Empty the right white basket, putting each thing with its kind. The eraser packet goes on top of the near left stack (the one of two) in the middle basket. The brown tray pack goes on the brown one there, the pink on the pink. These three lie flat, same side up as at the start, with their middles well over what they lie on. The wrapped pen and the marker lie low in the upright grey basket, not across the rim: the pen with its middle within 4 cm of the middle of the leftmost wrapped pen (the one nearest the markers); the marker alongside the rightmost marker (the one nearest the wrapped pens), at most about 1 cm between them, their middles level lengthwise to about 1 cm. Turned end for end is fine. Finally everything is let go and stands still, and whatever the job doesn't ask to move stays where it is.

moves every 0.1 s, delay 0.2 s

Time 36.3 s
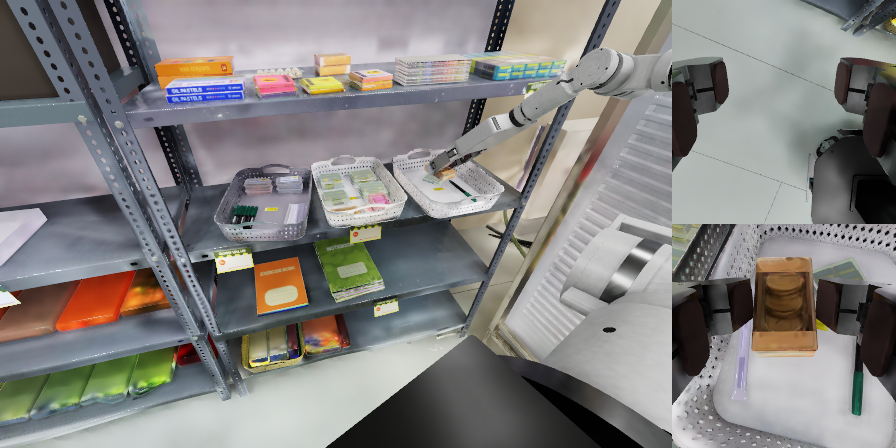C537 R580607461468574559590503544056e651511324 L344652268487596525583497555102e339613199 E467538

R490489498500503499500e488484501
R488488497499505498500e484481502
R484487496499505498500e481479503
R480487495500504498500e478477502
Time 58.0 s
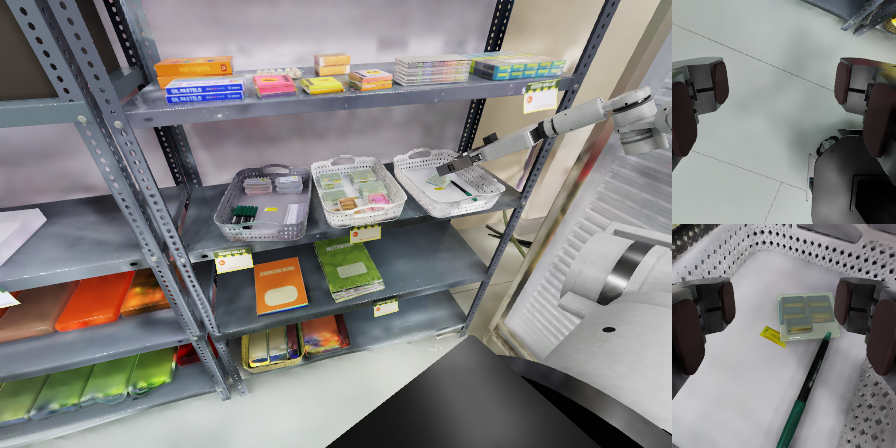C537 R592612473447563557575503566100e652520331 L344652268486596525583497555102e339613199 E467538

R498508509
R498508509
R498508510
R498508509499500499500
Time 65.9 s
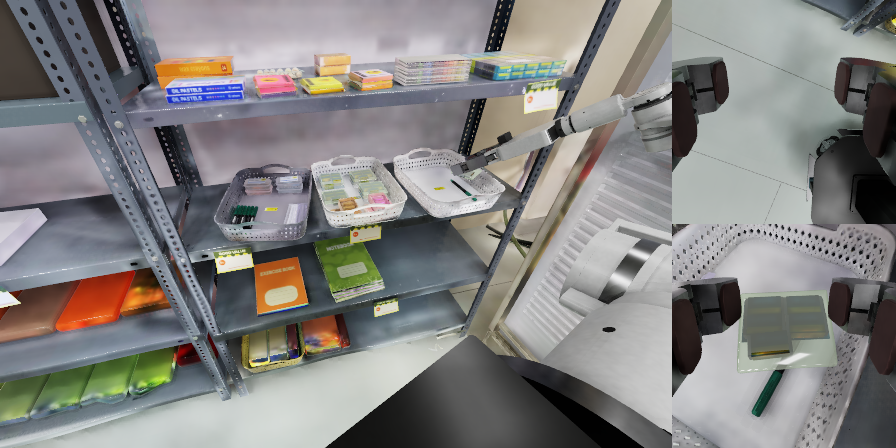C538 R603611470448564557575503566077e655522328 L344652268487596525583497555102e339613199 E467538

R504497496
R503498497
R503498498
R504498498
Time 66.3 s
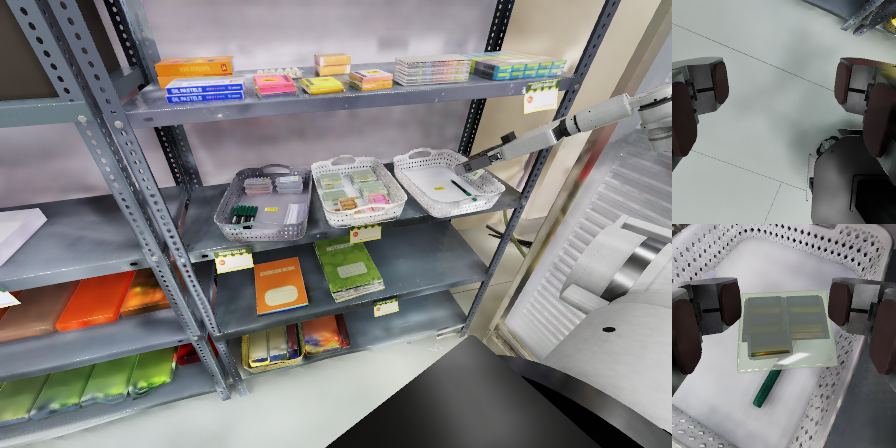C538 R604610469448564557575503566077e656522326 L344652268487596525583497555102e339613199 E467538

R504498498
R503498498
R503498498
R503498498
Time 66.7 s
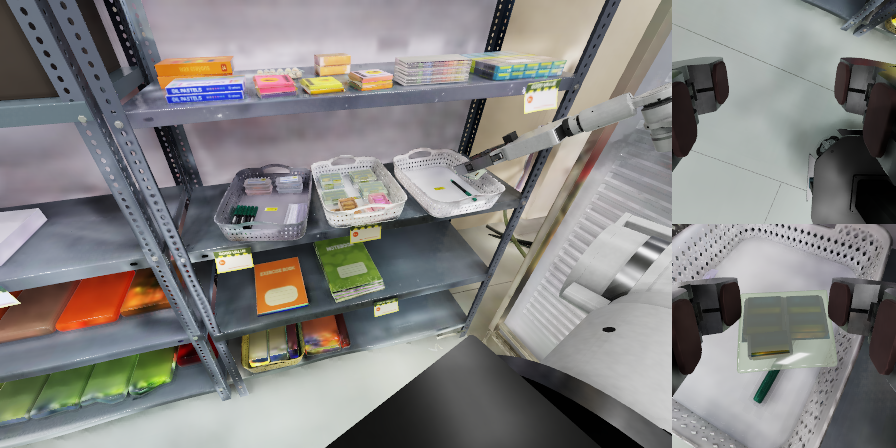C538 R605609468448564557575503566077e656522326 L344652268487596525583497555102e339613199 E467538

R502499498
R502499498
R503498498
R503498498
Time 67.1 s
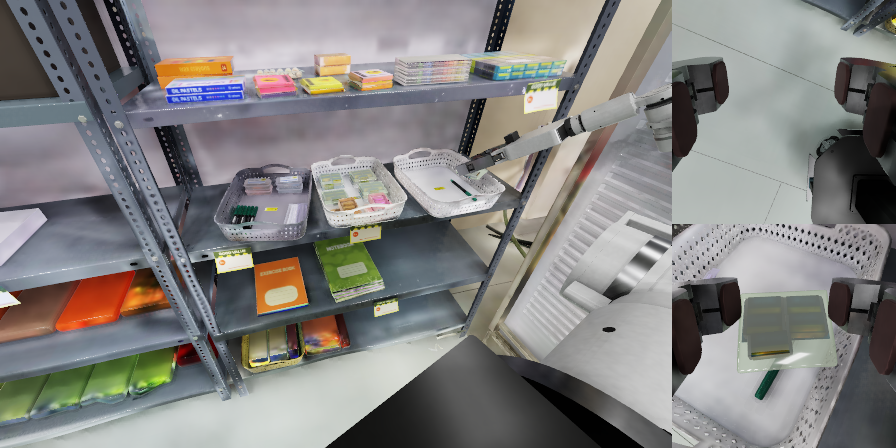C538 R606609467448564556575503566077e656522325 L344652268487596525583497555102e339613199 E467538

R503499498
R503499499
R503498499e497495500
R503499498
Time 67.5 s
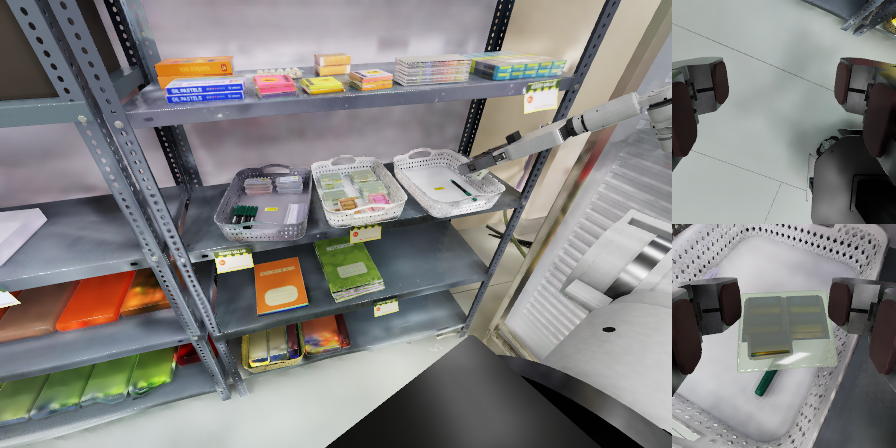C538 R606609466448564556575503566077e656522324 L344652268487596525583497555102e339613199 E467538

R503499498
R502499499
hold
hold
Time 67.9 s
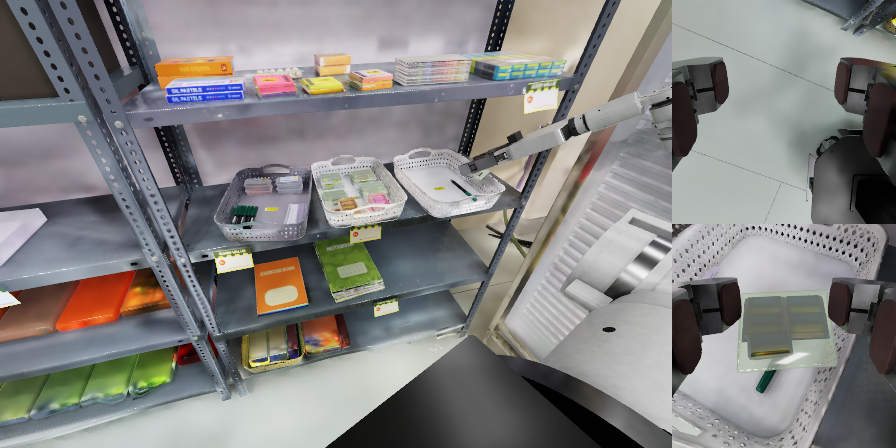C538 R607608466448564556575503566077e656521324 L344652268487596525583497555102e339613199 E467538

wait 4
Re499498500
R499501499499501500500e499497500
R498503497497502499500e499497500
R497502497497502499500e498496500
R496501497497502500500e497494501
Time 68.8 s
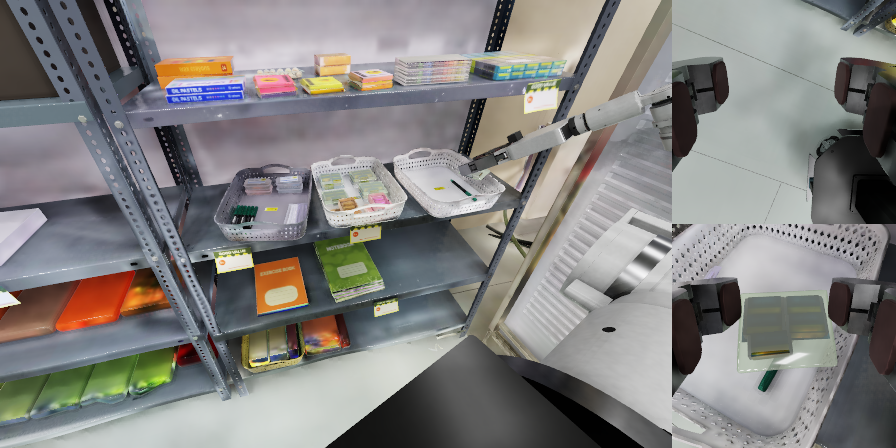C538 R607609465449566555576505565077e655520324 L344652268487596525583497555102e339613199 E467538

R495504495496503500500e496493501
R494504495495503499500e495492500
R494504494494504498500e495491501
R493504493494505498500e494490500
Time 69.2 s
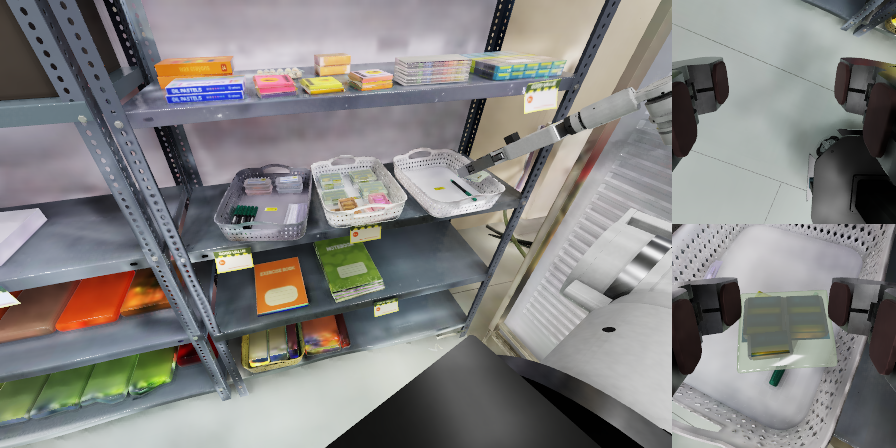C538 R605611463452569553579508561077e654517324 L344652268487596525583497555102e339613199 E467538

R493503493495505498500e493489500
R493504494495505498500e493489501
R492504494494506498500e492488502
R492503494495507497500e491487501
